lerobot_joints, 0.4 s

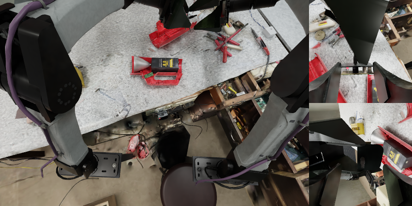R joints -4 124 112 -57 -67 14, 445 -105 201, 21 91 -37, 5 -38 -92, 70. L joints -20 120 104 -22 61 34, 447 -76 203, 7 -95 -30, -100 -7 -1, 54. Camera 52 0 543, 31 3 -95, 4 -100 -2
{"right_j1.pos": -4.2, "right_j2.pos": 124.3, "right_j3.pos": 111.6, "right_j4.pos": -57.2, "right_j5.pos": -66.9, "right_j6.pos": 14.0, "right_grip.pos": 81, "left_j1.pos": -19.6, "left_j2.pos": 119.9, "left_j3.pos": 103.9, "left_j4.pos": -21.6, "left_j5.pos": 60.9, "left_j6.pos": 34.4, "left_grip.pos": 62}

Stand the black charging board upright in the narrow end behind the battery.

{"right_j1.pos": -14.8, "right_j2.pos": 125.8, "right_j3.pos": 119.5, "right_j4.pos": -76.2, "right_j5.pos": -68.6, "right_j6.pos": 0.6, "right_grip.pos": 91, "left_j1.pos": -26.4, "left_j2.pos": 113.3, "left_j3.pos": 91.6, "left_j4.pos": -29.8, "left_j5.pos": 41.4, "left_j6.pos": 47.4, "left_grip.pos": 16}
